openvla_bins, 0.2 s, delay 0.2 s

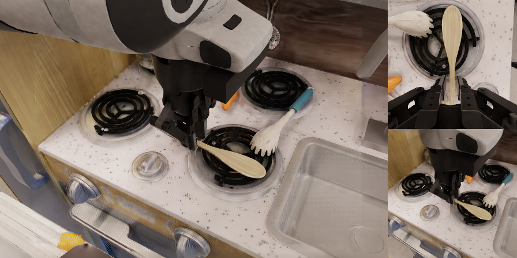R 0 5 457, 7 66 74, -56 64 -52, 18. Camera 372, -3 -69 -72

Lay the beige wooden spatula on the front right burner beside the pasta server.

129 112 114 128 128 128 174
